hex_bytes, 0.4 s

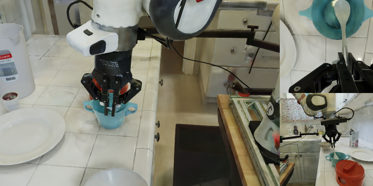R -69 366 492, -11 99 3, 99 11 -8, 12. Camera 465, 0 55 84, 100 0 0

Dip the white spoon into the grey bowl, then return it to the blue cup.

80C804834800800800FFF
